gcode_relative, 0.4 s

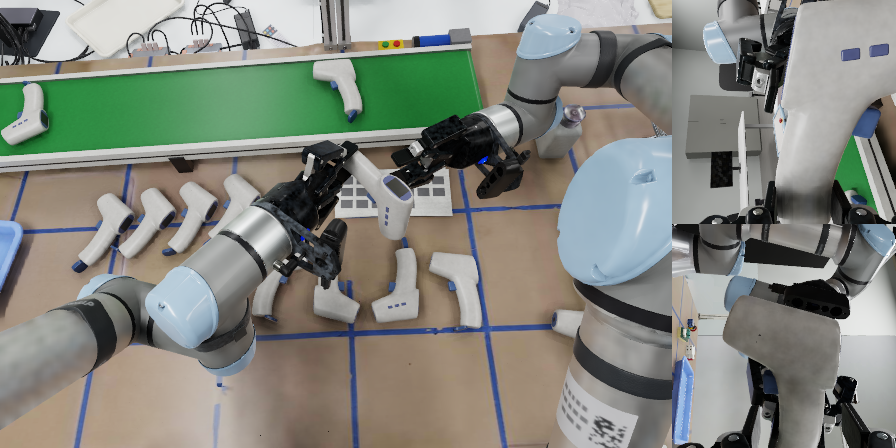R 494 -75 275, -46 86 23, 6 -23 97, 59. L 509 -11 288, 75 -58 -31, -28 13 -95, 38. Camera 178 -13 815, 40 4 -91, -3 -100 -5

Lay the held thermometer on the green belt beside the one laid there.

T1 G91 G1 X-23.0 Y-23.8 Z-38.6 A-2.2 B-26.3 C0.5 S58.4
T2 G91 G1 X104.4 Y33.7 Z-22.2 A21.8 B6.2 C-6.2 S0.4
